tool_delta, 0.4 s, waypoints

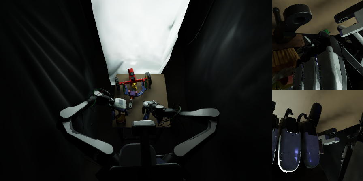R 70 1123 408, -76 60 -25, -4 -42 -91, 65, tips 47 118 64, 48 28 72, 27 74 -2, 39 71 -18, 48 69 -36. L -102 1116 404, 16 70 -70, 97 1 23, 68, tips 30 -126 65, 35 -27 75, 25 -74 9, 40 -72 -4, 57 -69 -15. Camera 1163, 1 87 49, 100 -1 0

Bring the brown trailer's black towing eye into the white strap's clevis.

R500500500500500500506t500499500i500501500r500500500l500500500 L496526500511502512484
